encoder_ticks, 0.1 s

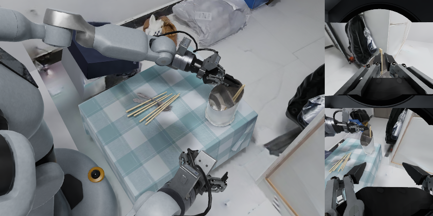R joints -104 45 56 126 45 -35 -6, 414 -341 259, 78 19 -60, 24 -97 1, 98. L joints 11 -84 37 -40 -46 -13 26, 696 -164 200, 49 -85 -18, -87 -50 0, 13. Camera 128 -492 1042, 30 41 -86, 81 -59 0
864,2559,2683,3484,2558,1652,1977,98,2178,1098,2473,1593,1528,1895,2347,13

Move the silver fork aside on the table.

864,2559,2683,3484,2558,1652,1977,98,2178,1098,2473,1594,1528,1895,2348,13
